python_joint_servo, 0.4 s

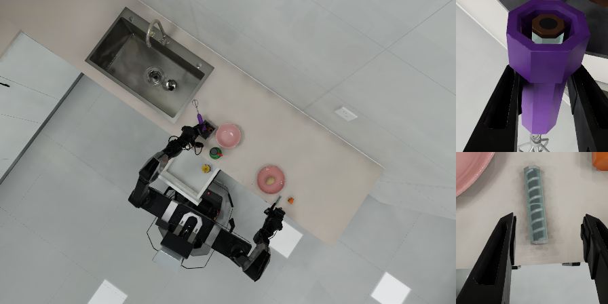R joints -8 104 -24 -40 1 -2, 360 -399 60, 76 -12 -64, -16 -99 0, 36. L joints -14 133 -87 -10 4 129, 563 232 79, 79 -10 -61, -37 71 -60, 25. Camera 422 -28 1478, 5 3 -100, 49 -87 0
right.servo_j([-0.139, 1.823, -0.421, -0.698, 0.012, -0.035])
right.gripper.move(0.036)
left.servo_j([-0.241, 2.315, -1.510, -0.172, 0.066, 2.256])
left.gripper.move(0.025)

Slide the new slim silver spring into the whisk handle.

right.servo_j([-0.128, 1.821, -0.400, -0.719, 0.009, -0.034])
right.gripper.move(0.035)
left.servo_j([-0.307, 2.323, -1.460, -0.266, 0.258, 2.355])
left.gripper.move(0.000)
